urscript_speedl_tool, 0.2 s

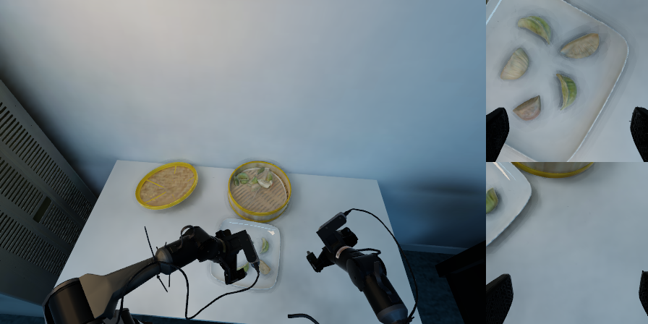R 270 752 289, -7 83 56, 82 -27 50, 98. L 7 784 256, 41 90 15, 34 0 -94, 93. Camera 934, 3 78 63, 100 -3 0

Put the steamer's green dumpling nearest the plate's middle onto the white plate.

speedl(in_tool([0.000, 0.000, 0.000, 0.00, 0.00, 0.00]), a=5) # right
rq_move(0) # right
speedl(in_tool([0.014, 0.001, -0.058, 0.04, -0.02, 0.00]), a=5) # left
rq_move(0) # left
